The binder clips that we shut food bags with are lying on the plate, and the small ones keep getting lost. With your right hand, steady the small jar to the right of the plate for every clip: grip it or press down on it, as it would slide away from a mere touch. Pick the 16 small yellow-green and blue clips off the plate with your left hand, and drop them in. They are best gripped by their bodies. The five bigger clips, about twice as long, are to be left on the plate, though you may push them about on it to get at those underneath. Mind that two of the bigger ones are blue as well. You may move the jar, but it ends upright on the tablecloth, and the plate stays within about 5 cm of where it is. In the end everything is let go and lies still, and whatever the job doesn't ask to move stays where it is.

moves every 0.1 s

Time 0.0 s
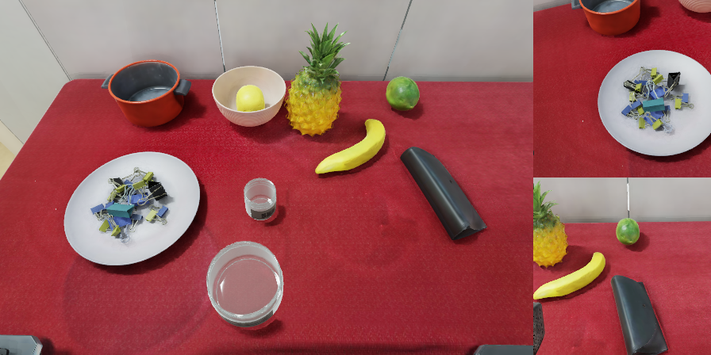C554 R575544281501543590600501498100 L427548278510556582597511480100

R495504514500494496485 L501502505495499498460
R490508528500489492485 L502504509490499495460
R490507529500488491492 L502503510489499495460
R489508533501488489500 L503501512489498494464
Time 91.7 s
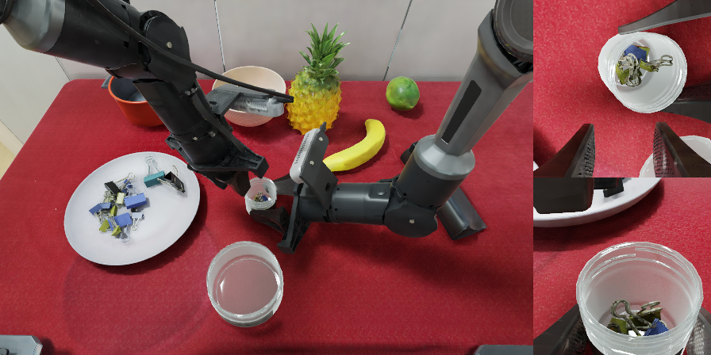C554 R496609317416544531535501594051 L487596314528596498584475451031

L462493501494477509500
L462494501494477509500
L461495501495477509500
L461496501495476509500
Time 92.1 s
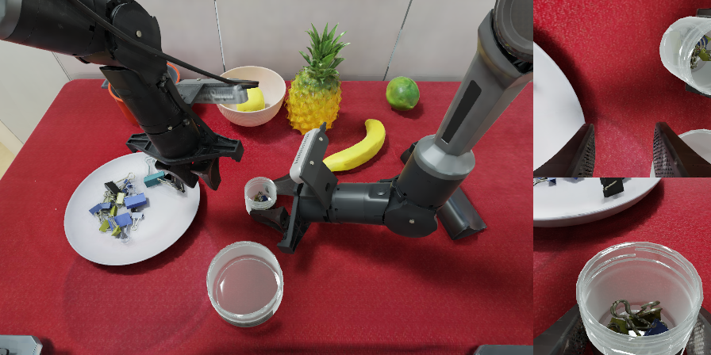C554 R496609317416544531535501594051 L477594314520598498594480473031

L461497501496476509500
L462498501496476509500
L462498501497476509500
L461499501498476509500
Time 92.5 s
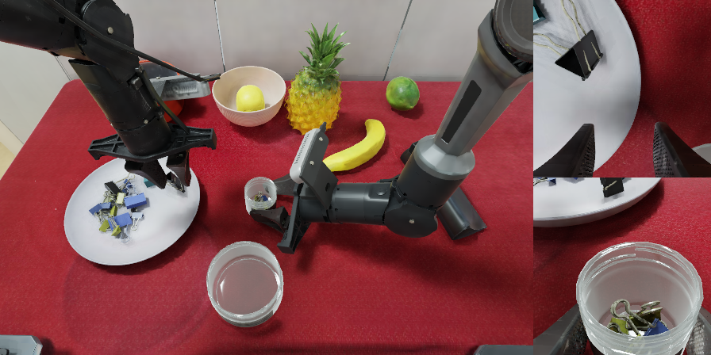C554 R496609317416544531535501594051 L465594315511599498599489503031

L461500501498476510500
L472500501499484507500
L475501500499485506500
L476501500500486506500
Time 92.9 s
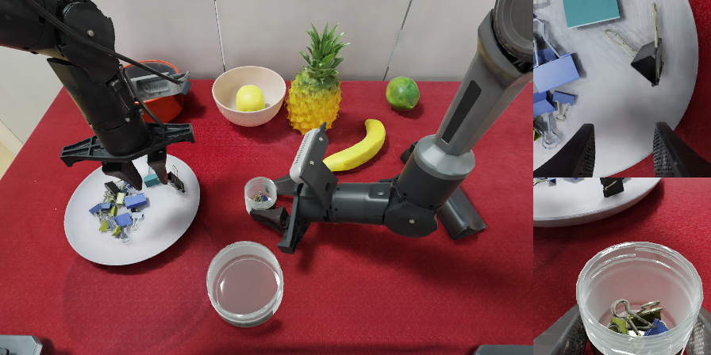C554 R496609317416544531535501594051 L457595315505600498598496521031

L476501500500485506500
L482500501500490505500
L484501501500491504500
L485501500500492504500
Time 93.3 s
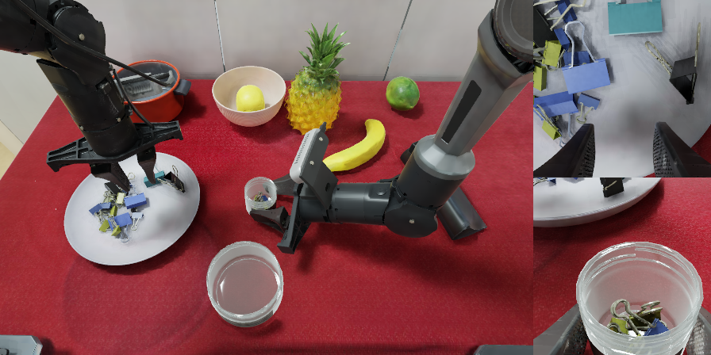C554 R496609317416544531535501594051 L451595316500600498594501534031

L485502499500492504500
L486502500500492504500
L486502500501493503500
L487502501501493503500
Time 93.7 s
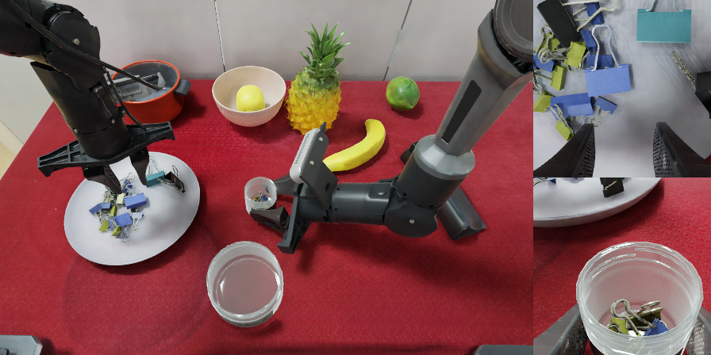C554 R496609317416544531535501594051 L448596315497600497591504542031

L487502501501493503500
L491501502501495502500
L494500502501497502500
L496500501
